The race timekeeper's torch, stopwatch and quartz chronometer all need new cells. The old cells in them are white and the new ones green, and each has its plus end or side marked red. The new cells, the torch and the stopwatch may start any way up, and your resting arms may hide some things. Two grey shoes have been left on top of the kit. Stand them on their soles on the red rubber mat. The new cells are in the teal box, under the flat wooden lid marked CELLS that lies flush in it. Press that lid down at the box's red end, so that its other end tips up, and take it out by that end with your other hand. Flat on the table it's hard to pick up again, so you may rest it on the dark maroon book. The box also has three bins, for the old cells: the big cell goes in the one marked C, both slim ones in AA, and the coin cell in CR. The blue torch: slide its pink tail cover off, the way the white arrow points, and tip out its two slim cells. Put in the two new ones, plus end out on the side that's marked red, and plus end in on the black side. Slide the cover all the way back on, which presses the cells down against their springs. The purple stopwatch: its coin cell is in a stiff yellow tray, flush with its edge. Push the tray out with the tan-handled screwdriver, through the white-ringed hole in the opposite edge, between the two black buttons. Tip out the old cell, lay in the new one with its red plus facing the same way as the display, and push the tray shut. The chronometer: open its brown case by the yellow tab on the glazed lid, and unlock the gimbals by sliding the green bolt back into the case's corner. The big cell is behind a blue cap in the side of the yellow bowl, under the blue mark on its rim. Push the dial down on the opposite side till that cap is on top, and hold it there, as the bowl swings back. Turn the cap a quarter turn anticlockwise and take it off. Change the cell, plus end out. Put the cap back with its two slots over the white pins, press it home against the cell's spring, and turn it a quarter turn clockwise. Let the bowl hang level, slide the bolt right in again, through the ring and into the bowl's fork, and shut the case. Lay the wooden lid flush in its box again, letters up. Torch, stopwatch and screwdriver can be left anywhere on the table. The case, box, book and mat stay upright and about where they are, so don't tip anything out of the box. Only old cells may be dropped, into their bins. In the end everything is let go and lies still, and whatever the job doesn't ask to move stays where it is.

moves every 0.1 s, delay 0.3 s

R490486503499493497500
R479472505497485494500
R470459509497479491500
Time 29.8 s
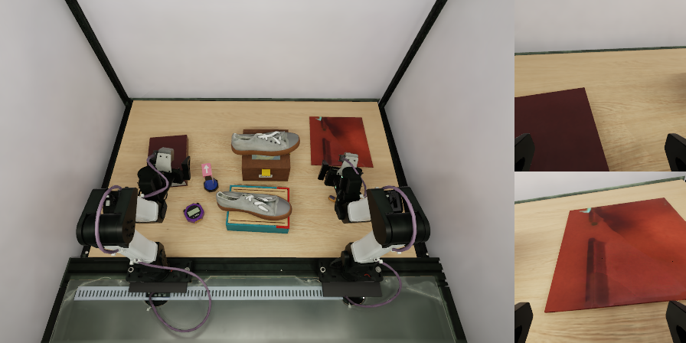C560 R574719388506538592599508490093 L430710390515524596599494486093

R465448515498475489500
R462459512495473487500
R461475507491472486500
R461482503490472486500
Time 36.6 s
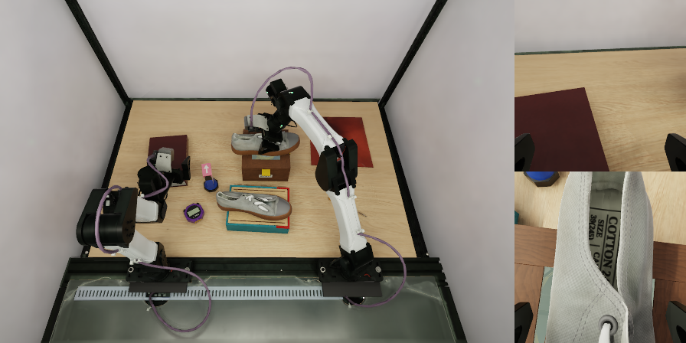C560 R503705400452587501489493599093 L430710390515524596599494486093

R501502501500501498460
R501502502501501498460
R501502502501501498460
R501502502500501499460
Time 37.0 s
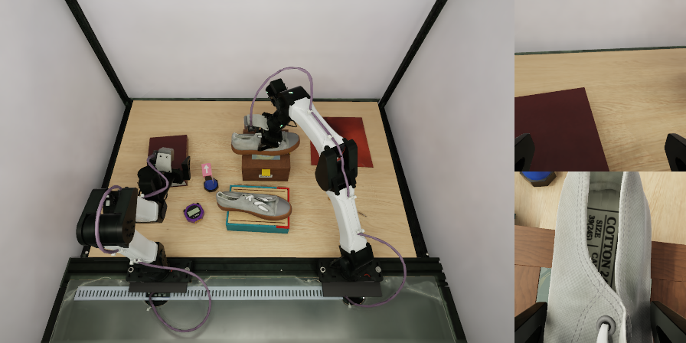C560 R503705401452588501489493599069 L430710390515524596599494486093

R508481504502504500490
R514460507504507502490
R528460511504513501490
R537460514504517503490
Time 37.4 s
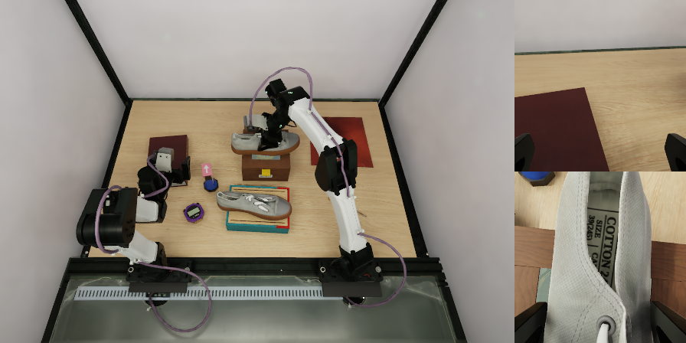C560 R503705401452588502490493599069 L430710390515524596599494486093

R540468514503518503490
R544467515505519503490
R541462517508520504490
R533462515509517505490
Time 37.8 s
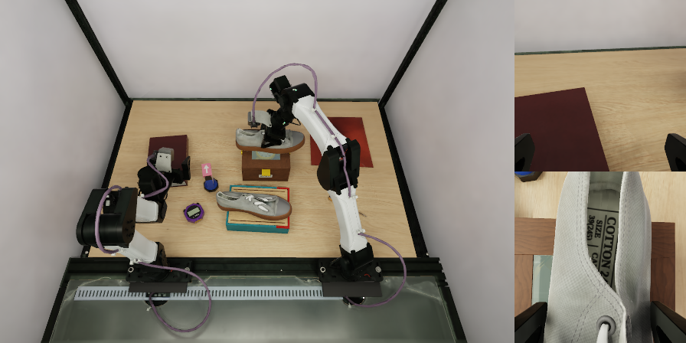C560 R511704403456590505503496600069 L430710390515524596599494486093

R535464516509518505490
R538467519509520505490
R535470517509518505490
R538471519509519504490
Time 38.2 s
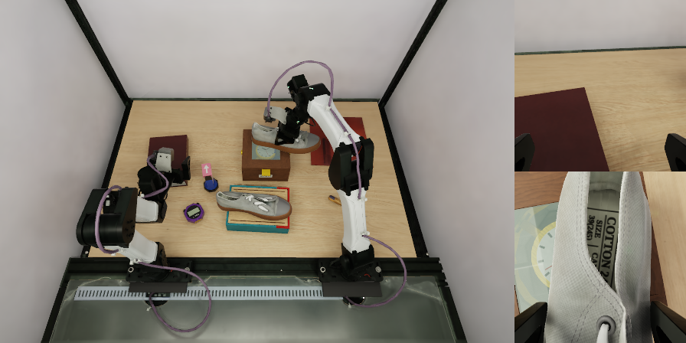C560 R524703408460590513524496597069 L430710390515524596599494486093

R539471520510520504490
R534471519510518503490
R538473519510519503490
R542475521509520502490
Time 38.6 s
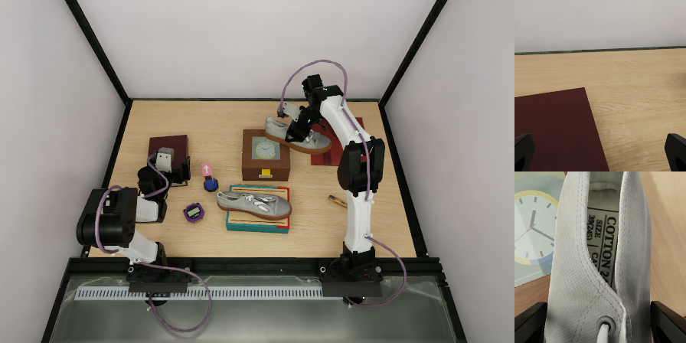C560 R534705411463591520540497592069 L430710390515524596599494486093

R539475519509519502490
R543477520509520501490
R545479520509521501490
R541479519509519500490
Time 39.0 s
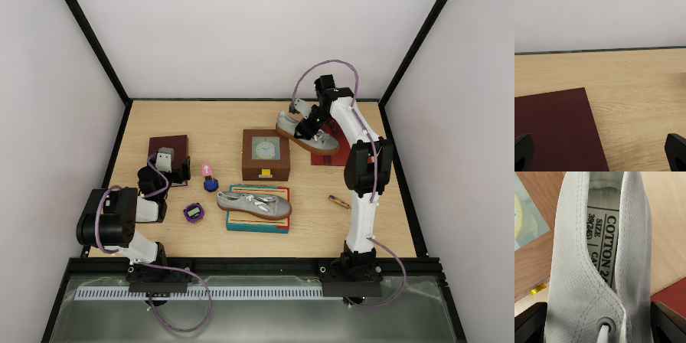C560 R545706416467590527558497582069 L430710390515524596599494486093

R545479521509521500490
R545478522509521500490
R538480521509519501490
R540484521508519501490
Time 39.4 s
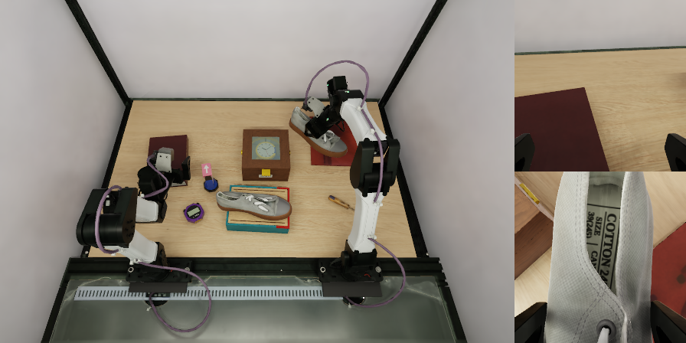C560 R558708420475591533573495568069 L430710390515524596599494486093

R541488522508520501490
R539491521507518500490
R542496522506519500490
R543500523506520500490
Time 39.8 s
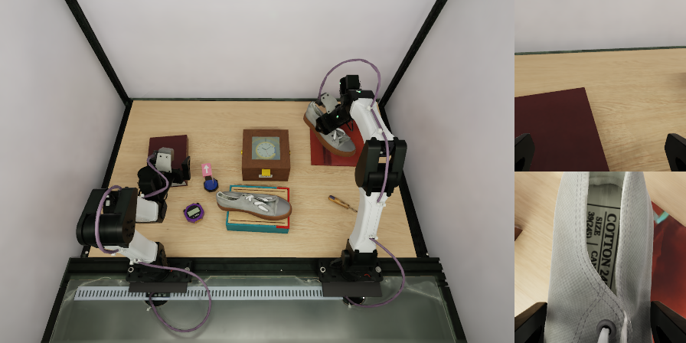C560 R568708424481590538583494555069 L430710390515524596599494486093

R540498523506519500490
R542495526508520499490
R544493528509520499490
R542489530510519499490
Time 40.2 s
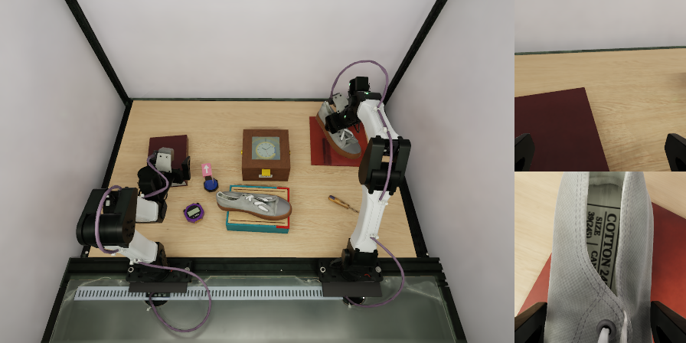C560 R579714427489592539592494539069 L430710390515524596599494486093

R544491531510519499490
R544493530510519498490
R541494528510518498490
R533490524510514498490
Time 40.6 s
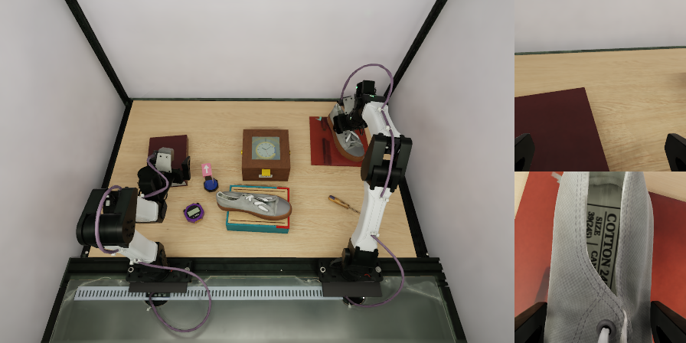C560 R590720430497592539598495521069 L430710390515524596599494486093

R525490522510510498490
R518488521510507498490
R515488521511504498490
R513486519510503498490
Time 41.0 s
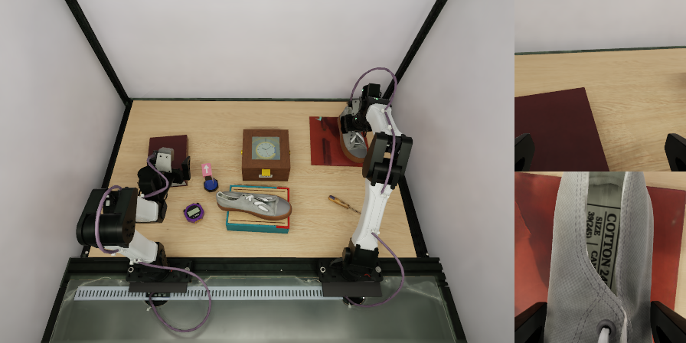C560 R598727433503593538600494507069 L430710390515524596599494486093

R512487517509502498490
R511489514508502498490
R510492512508501498490
R510493511507501498490
